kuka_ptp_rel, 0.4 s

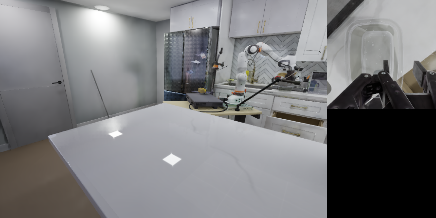R joints -26 -6 7 -129 18 137 152, 550 -154 121, 30 10 -95, -2 -99 -11, 41. Camera -1255 -1826 404, 13 94 -31, 99 -14 0

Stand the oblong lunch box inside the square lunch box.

PTP_REL {A1 0.61, A2 2.87, A3 0.02, A4 -2.09, A5 1.30, A6 5.42, A7 -1.16}
GRIP(40.4)
